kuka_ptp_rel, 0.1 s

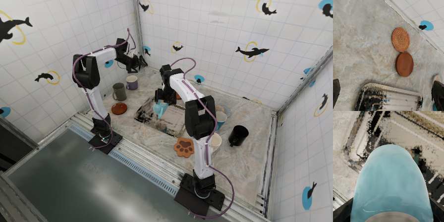R joints 51 114 108 -65 -10 20, 268 66 173, 9 35 -93, 53 -81 -25, 73. L joints 15 97 83 -38 30 -24, 444 345 218, 65 -33 -68, 26 -75 61, 96. Camera -249 -264 783, 58 34 -74, 51 -86 0

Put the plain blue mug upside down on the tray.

R: PTP_REL {A1 1.39, A2 3.69, A3 5.23, A4 -4.29, A5 2.08, A6 -2.12}
R: GRIP(59.7)
L: PTP_REL {A1 0.30, A2 4.76, A3 7.38, A4 -6.03, A5 -4.23, A6 3.49}
